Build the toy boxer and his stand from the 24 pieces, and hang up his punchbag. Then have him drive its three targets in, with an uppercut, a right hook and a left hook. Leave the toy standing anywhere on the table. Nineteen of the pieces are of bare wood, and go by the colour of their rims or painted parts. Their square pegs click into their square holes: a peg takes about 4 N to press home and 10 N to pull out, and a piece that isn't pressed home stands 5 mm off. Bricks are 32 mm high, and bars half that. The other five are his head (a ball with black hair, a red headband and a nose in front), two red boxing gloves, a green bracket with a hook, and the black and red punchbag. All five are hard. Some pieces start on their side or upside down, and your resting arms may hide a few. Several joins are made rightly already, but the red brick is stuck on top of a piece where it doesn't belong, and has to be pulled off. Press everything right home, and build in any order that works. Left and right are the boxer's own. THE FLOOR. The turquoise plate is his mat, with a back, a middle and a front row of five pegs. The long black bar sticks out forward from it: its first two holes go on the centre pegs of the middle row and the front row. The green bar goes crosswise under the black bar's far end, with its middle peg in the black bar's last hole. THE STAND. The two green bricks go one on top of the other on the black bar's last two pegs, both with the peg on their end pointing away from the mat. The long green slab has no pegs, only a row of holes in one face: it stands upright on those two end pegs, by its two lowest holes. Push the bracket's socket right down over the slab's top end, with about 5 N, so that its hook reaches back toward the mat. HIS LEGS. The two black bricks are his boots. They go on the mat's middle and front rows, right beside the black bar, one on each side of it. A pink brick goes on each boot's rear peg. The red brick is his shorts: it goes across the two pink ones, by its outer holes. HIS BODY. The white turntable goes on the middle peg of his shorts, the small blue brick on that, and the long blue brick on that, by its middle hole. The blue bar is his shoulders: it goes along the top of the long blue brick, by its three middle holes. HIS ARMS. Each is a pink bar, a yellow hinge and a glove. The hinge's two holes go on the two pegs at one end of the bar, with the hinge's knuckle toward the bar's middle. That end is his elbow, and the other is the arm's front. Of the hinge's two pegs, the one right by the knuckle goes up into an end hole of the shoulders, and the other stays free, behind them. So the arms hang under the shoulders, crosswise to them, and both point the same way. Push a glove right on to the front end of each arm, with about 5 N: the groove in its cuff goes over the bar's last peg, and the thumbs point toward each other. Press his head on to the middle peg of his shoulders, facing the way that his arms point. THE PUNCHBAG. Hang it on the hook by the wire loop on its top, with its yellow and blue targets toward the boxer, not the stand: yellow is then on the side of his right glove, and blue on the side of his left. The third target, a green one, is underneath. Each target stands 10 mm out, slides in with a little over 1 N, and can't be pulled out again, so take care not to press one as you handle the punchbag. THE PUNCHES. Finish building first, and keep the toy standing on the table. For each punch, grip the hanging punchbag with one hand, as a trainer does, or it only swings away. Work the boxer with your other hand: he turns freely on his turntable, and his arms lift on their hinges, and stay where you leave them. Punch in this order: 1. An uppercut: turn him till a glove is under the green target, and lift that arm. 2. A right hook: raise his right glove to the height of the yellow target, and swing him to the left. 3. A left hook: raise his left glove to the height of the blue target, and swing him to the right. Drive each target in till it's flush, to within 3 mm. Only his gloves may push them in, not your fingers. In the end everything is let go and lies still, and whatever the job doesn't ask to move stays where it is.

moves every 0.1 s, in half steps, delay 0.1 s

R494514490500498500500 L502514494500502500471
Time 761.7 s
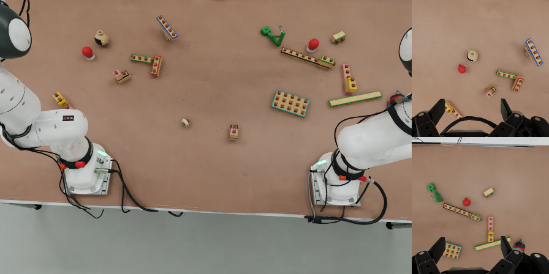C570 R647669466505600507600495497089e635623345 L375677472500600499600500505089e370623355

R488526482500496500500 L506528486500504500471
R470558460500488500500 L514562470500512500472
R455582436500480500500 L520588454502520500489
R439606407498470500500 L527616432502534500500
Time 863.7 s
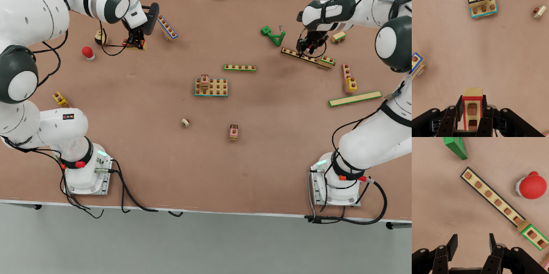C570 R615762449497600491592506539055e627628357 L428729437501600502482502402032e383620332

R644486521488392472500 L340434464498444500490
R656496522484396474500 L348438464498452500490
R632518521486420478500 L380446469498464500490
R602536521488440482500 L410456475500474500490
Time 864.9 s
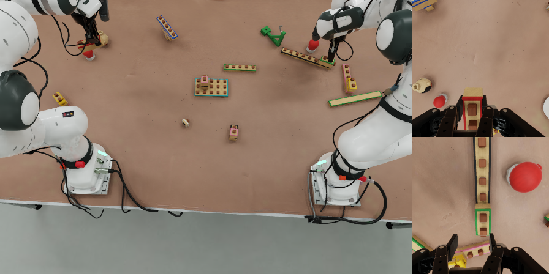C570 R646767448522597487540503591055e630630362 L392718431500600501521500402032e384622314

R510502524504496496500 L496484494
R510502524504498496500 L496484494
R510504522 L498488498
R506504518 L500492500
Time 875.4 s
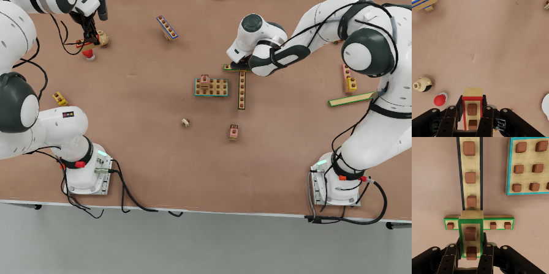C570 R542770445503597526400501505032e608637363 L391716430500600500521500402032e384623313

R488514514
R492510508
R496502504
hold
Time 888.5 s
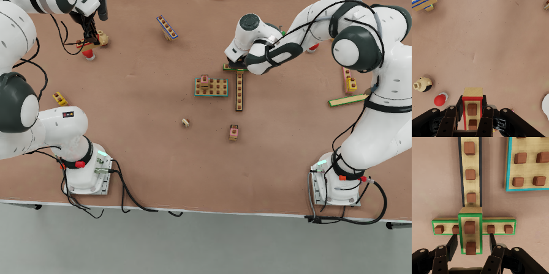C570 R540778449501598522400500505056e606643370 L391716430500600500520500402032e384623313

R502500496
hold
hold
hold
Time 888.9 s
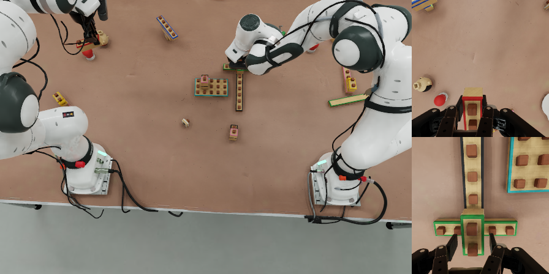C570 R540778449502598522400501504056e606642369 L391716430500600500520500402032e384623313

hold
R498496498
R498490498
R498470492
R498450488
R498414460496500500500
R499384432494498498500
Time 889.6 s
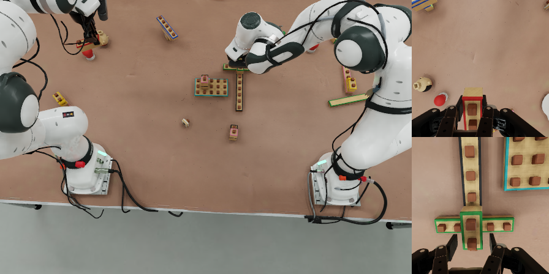C570 R540776449501598522400499506056e606641368 L391716430500600500520500402032e384623313

R499398382486498498500
R502424342482498498500
R508474324480496498500
R510514322480496498500
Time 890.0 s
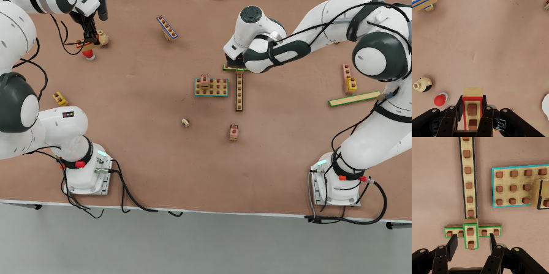C570 R537761432500599516400499507056e610632356 L391716430500600500520500402032e384623313

R513544368484496498500
R509558414488498498500
R504552464494500502500
R496542490
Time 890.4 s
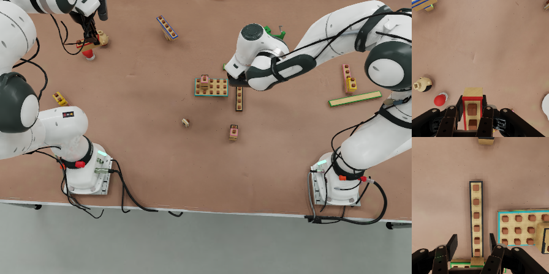C570 R539766411502600508400501505056e612627349 L391716430500600500520500402032e384623313

R488532504
R484526510
R484522512
R484518512
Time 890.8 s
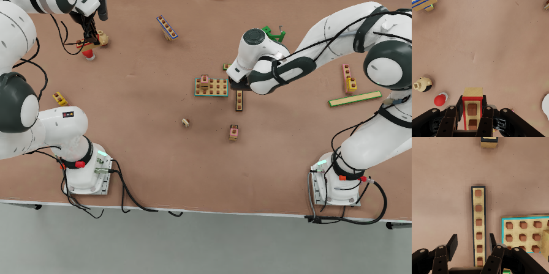C570 R540769410501600507400500506056e612628350 L391716430500600500520500402032e384623313

R484514512
R484512512
R484512512
R484512512
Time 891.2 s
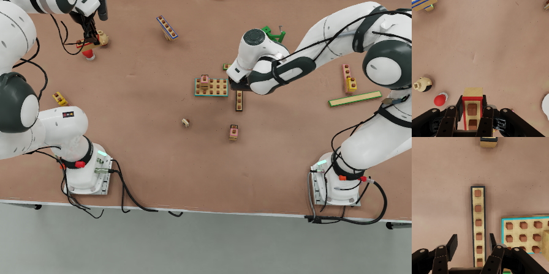C570 R540769410500600507400500506056e611628350 L391716430500600500520500402032e384623313

R486510512
R490506510
R494502506
hold
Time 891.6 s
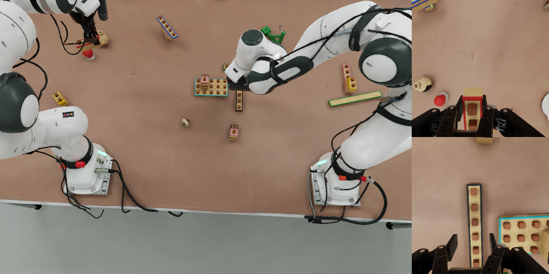C570 R538771411500600507400500506056e610629352 L391716430500600500520500402032e384623313

R502496500
R504496498
R504496498
R504496496
R504496496
R504496496
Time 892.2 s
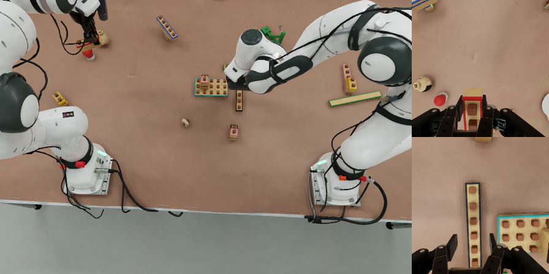C570 R538771411500600507400499506056e610630353 L391716430500600500520500402032e384623313

R504496498
R504496498
R506496498
R506496498
R506496498
R504496498
R504496498
R504496498
R504496498
R502498498
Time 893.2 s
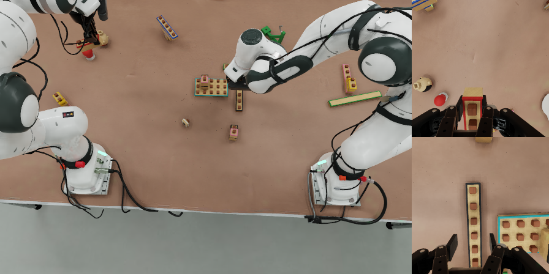C570 R538771411500600507400500506056e610630353 L392716430500600500520500402032e384623313

hold
hold
hold
hold
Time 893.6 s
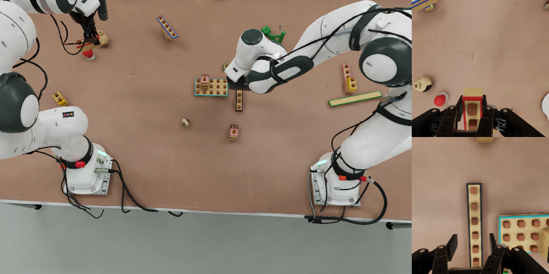C570 R538771411500600507400500506056e610629353 L392716430500600500520500402032e384623313

hold
R500510500
R500520498
R500538500
R498554502
R494568506
R490578510
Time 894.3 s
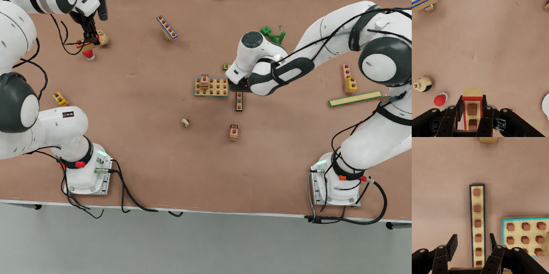C570 R540773410501600508400501506056e610630353 L392716430500600500521500402032e384623313

R486578510
R484572510
R480558510498498502495
R478546512500498502495
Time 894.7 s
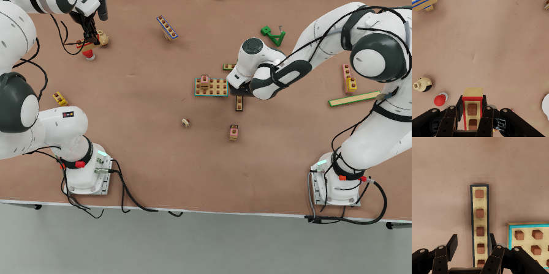C570 R541780410501600507400501506056e608633357 L392716430500600500521500402032e384623313

R478534514500498502495
R478526514
R480526514
R482524514
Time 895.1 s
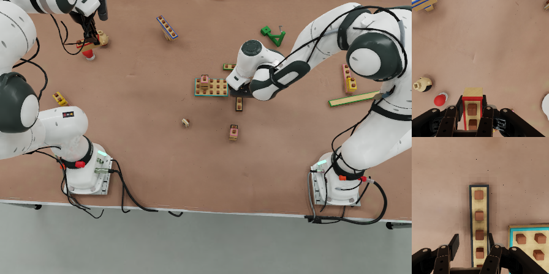C570 R541783410501600507400501505051e607634359 L392716430500600500521500402032e384623313

R482524512
R482524512
R484522510
R488518508
R492510504500502500460
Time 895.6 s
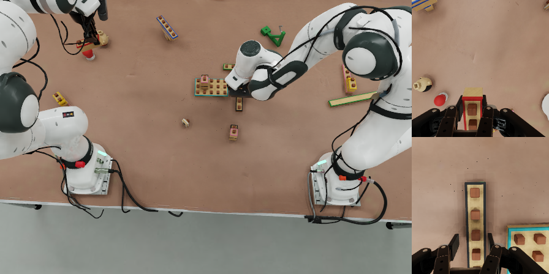C570 R539785411501600507400500505051e606636361 L392716430500600500521500402032e384623313

R496502502500502500460
R500494500500500500460
R502492498502500500465
R504492498500500500468
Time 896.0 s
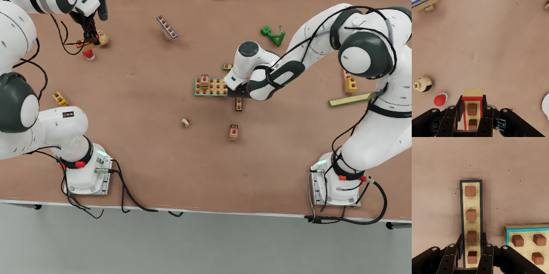C570 R538787412500600507400500505032e604638362 L392716430500600500521500402032e384623313

R504492498500500500468
R504492498500500500468
R504492498
R504492498
R504492498
R504492498
R504492498
R506494498
R506496496
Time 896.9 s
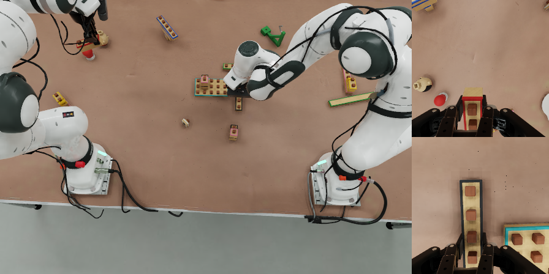C570 R538786412500600507400500505032e605637362 L392716430500600500521500402032e384623313

R506498494
R506500494
R502500496
hold
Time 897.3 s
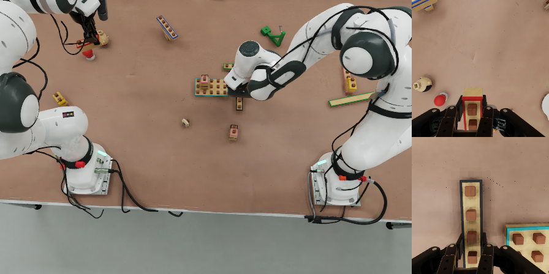C570 R538786412500600507400500505032e605637362 L392716430500600500521500402032e384623313

hold
hold
R500494500
R500490500
R500468502
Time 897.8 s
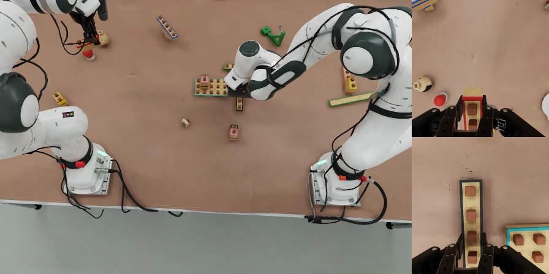C570 R538786412500600507400500506032e605637362 L392716430500600500521500402032e384623313

R500450502
R476422526
R454404548498496500490
R419412581496496500490
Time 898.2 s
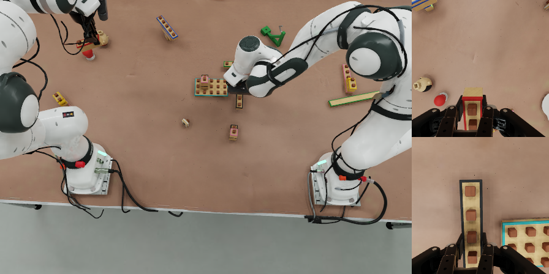C570 R537779412501600506400500506032e607634359 L392716430500600500521500402032e384623313

R391428609494496500490
R383466613492496502490
R383504609490496502490
R389542597488496502490
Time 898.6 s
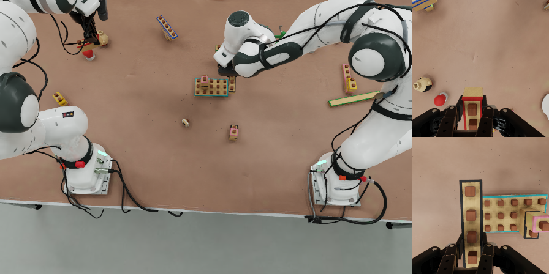C570 R527763425501600506400501504032e607635360 L392716430500600500521500402032e384623313

R397560589488498502490
R415578573490498502490
R433586561494498502490
R454580544
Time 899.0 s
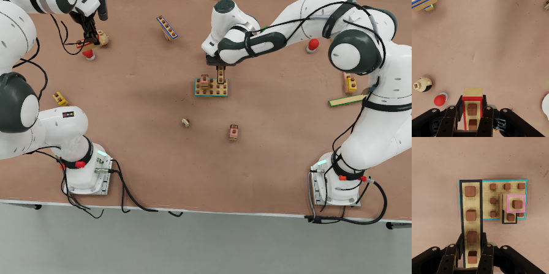C570 R516766434500600501400500503032e601645369 L392716430500600500521500402032e384623313

R472570532
R482554526
R486540524
R488532524
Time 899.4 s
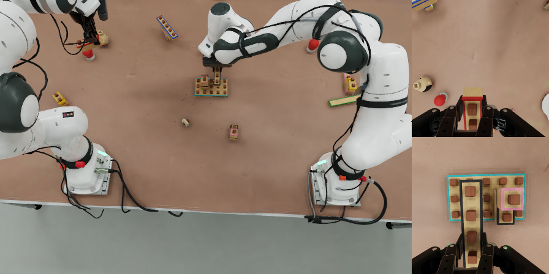C570 R512774436499600498400499503032e598652374 L392716430500600500521500402032e384623313

R488528524
R488528522
R488528522
R488528522
R490526520
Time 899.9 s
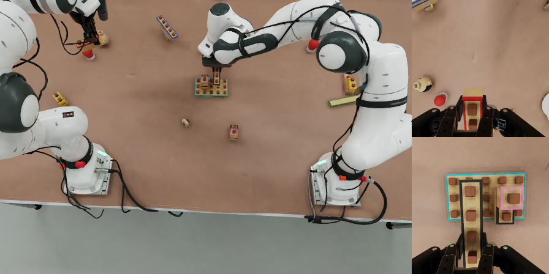C570 R511774437499600498400499503032e597653374 L392716430500600500521500402032e384623313

R492522516
R494514512
R498504506
R500496502
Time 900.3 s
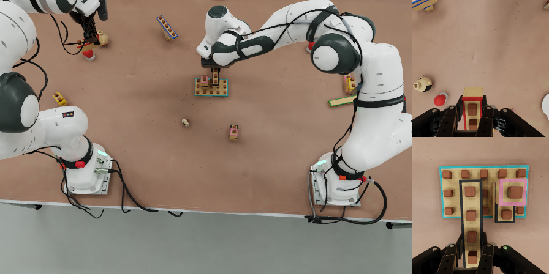C570 R510778439500600499400500502032e595656376 L392716430500600500521500402032e384623313

R502492500
R504492498
R504494496
R504494494
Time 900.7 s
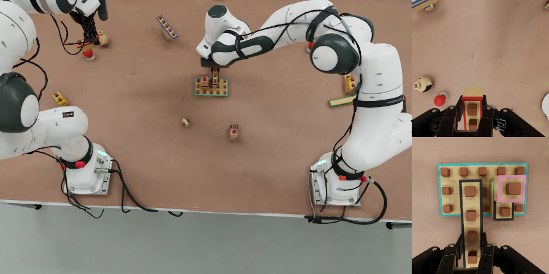C570 R510778440500600500400500502032e595657376 L392716430500600500521500402032e384623313

R504494494
R504494494
R504494494
R506494494
R506496494
R506498494
R506500494
R504500496
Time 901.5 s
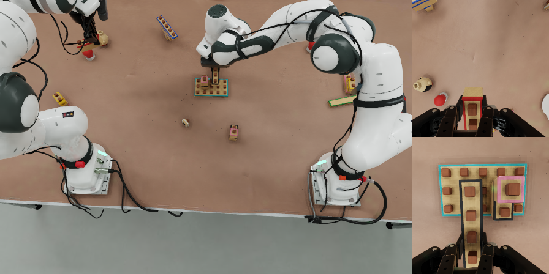C570 R510778440500600500400500502032e595656375 L392716430500600500521500402032e384623313

hold
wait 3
R498500502
R494500502502502500490
R486500502504502500490
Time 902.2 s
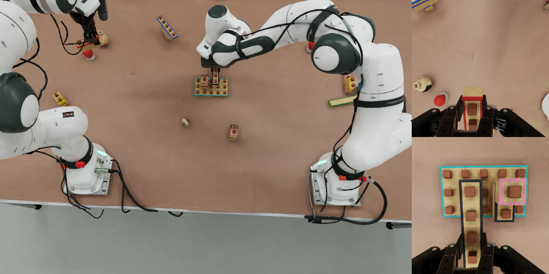C570 R510778439500600500400500502032e595656375 L392716430500600500521500402032e384623313

R478502502508500500490
R472504504510500500490
R466506504512500500490
R472512506510500500490
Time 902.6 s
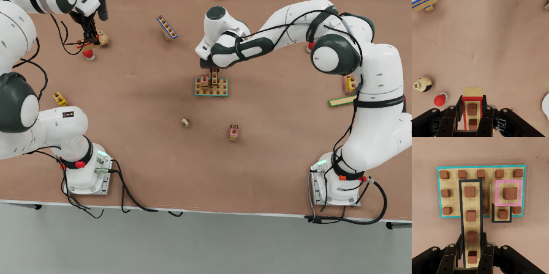C570 R509777439500600502400500503032e594656375 L392716430500600500521500402032e384623313

R480516510508498500490
R486518512
R488518514
R488518514
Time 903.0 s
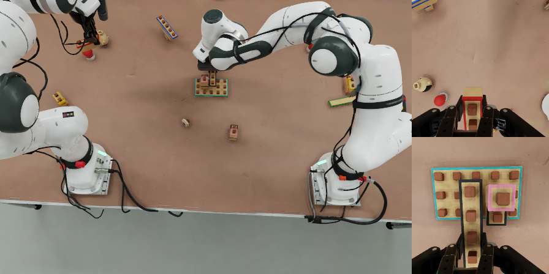C570 R507778438501600505400501502032e593656374 L392716430500600500521500402032e384623313

R488518512
R486518512
R486520510
R486520510
R486520510
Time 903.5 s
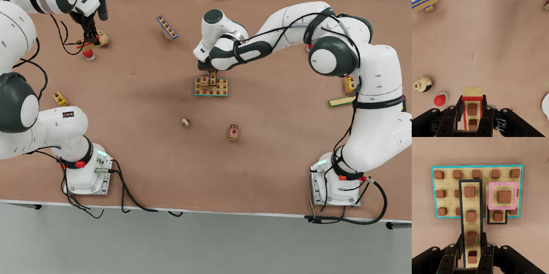C570 R507778438501600505400501502032e593656374 L392716430500600500521500402032e384623313

R488514508
R490508508
R492502508
R494500508
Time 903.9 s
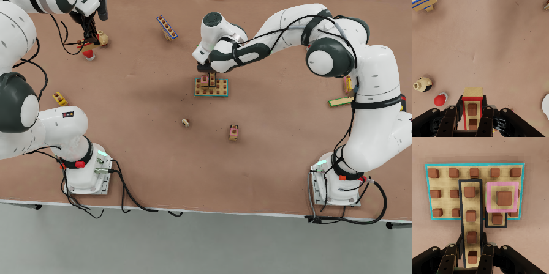C570 R506781439501600506400500502032e592657374 L392716430500600500521500402032e384623313

R494500506
R496502504
hold
hold
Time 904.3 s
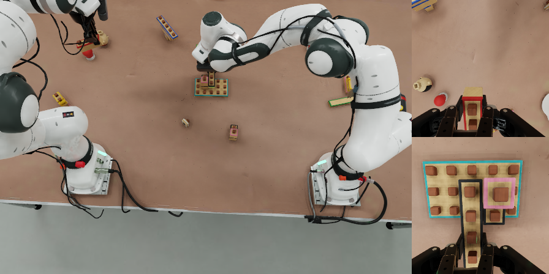C570 R506780440500600506400500502032e592658374 L392716430500600500521500402032e384623313

R500504500
hold
hold
hold
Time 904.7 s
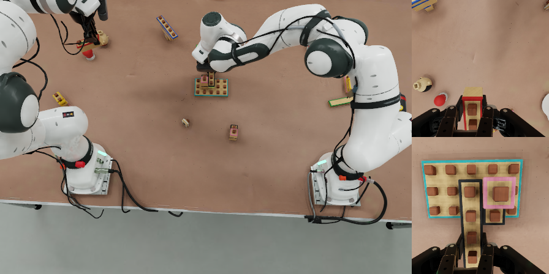C570 R505781440500600506400500502032e591658375 L392716430500600500521500402032e384623313

R500502500
hold
hold
hold
R500502498
hold
hold
R500502500
hold
R500502500
R500504500
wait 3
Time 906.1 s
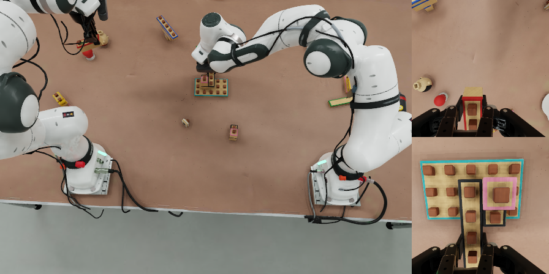C570 R505782439500600506400500502032e591659375 L392716430500600500521500402032e384623313

R500502502
R500504500
R500504500
R500506500
R500508500
R500508502
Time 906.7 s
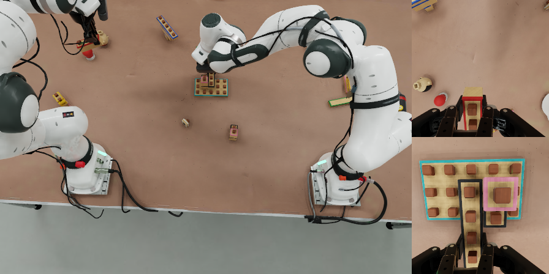C570 R505783439501600506400501502032e591659375 L392716430500600500521500402032e384623313

R500508500
R500508500
R500508500
R500508500
R500508500
R500508500
R500508500
R500506500
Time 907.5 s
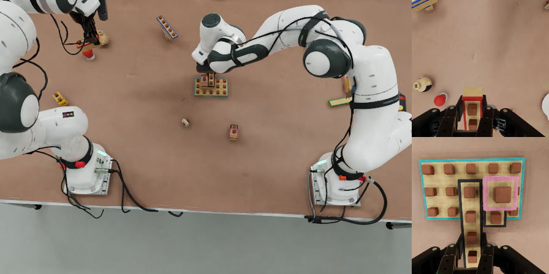C570 R505783440501600506400500502032e591660375 L392716430500600500521500402032e384623313

R500506498
hold
hold
hold
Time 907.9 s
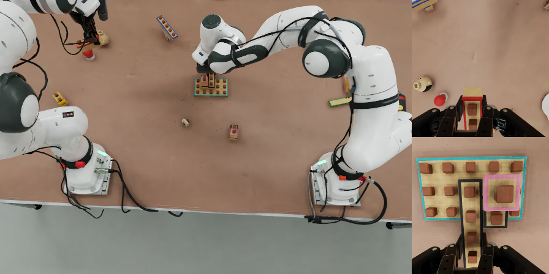C570 R505784440500600506400500502032e590660375 L392716430500600500521500402032e384623313

R502510496
R504524496498500500490
R506538494
R508552492496500498490
R510562490
R512574490
R512570490
R500500500500500500490
hold
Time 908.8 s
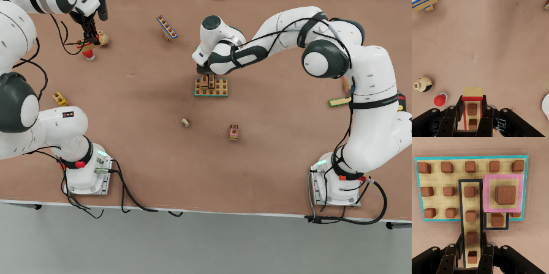C570 R505785440500600506400500502032e590661375 L392716430500600500521500402032e384623313

R500498500
R502498498
R502496498
R502496498
R502492498
R502488498
R502488498
R502488498
R502488498500500500524
R502488498500500500524
R502488498500500500524
R502490498500500500518
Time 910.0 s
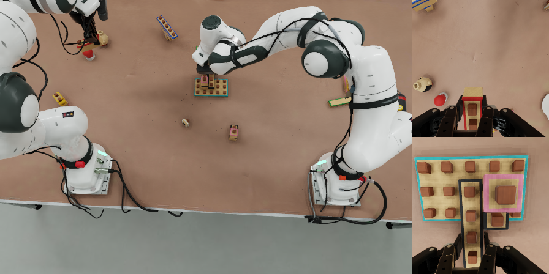C570 R505785440500600506400500502045e590661375 L392716430500600500521500402032e384623313

R502490498500500500505
R504492496
R504494496
R506498494
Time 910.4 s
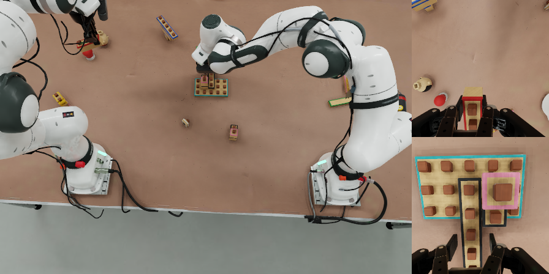C570 R505784440500600507400500502056e590660375 L392716430500600500521500402032e384623313

R506500494
R506502492
R506502494
R504500496
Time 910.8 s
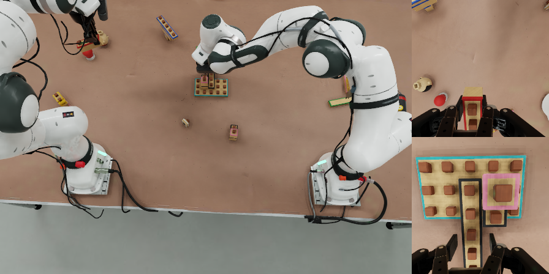C570 R505784440500600507400500502056e590660375 L392716430500600500521500402032e384623313

hold
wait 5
R500496500
R500490500
R500470498
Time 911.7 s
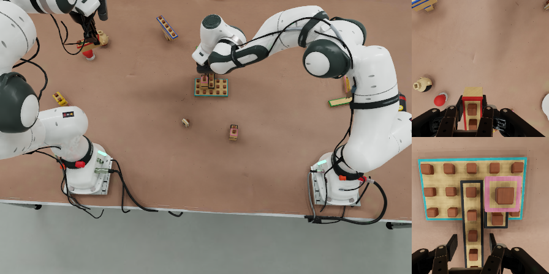C570 R506783440501600507400500502056e591659375 L392716430500600500521500402032e384623313

R500452496
R512414482
R524386464496500500500
R563398427490502502500
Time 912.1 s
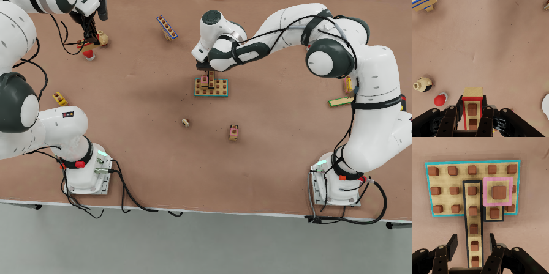C570 R506776439501600507400500503056e592655373 L392716430500600500521500402032e384623313

R597420399486502502500
R621456371484502502500
R627480355482502502500
R604484341482502504500
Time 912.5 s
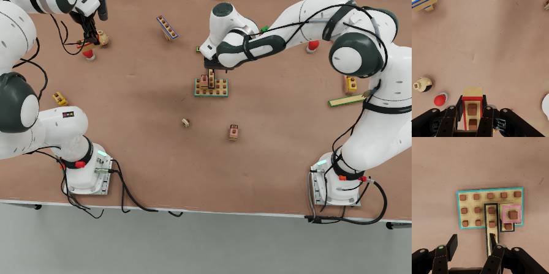C570 R515765428501600500400501507056e600643366 L392716430500600500521500402032e384623313

R580478333482502506500
R550464329482504506500
R528454332484504506500
R512448334486504506500
